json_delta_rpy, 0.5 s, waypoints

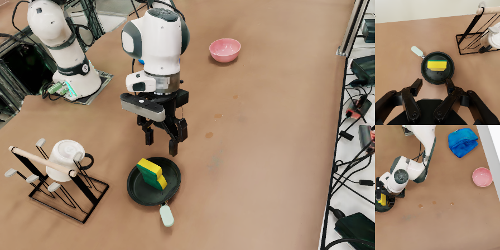R 541 -254 120, -4 -35 -94, -99 11 0, 63. Camera 867 -608 730, -35 56 -75, 91 41 -13

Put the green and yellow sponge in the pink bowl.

{"arm": {"position": {"x": -10.0, "y": -2.0, "z": -50.0}, "rotation": {"roll": -29.3, "pitch": 3.6, "yaw": -1.9}}}
